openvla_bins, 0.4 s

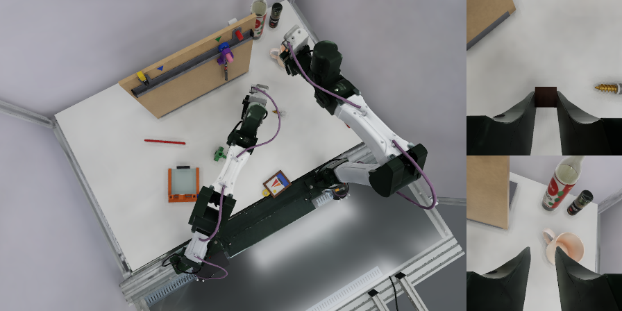R 169 -336 768, -52 -73 44, 74 -64 -20, 29. L 82 -196 921, 20 -77 60, 97 23 -3, 24. Camera 958, 1 -12 -99

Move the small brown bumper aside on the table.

128 128 128 128 128 128 85 124 136 137 111 126 78 0
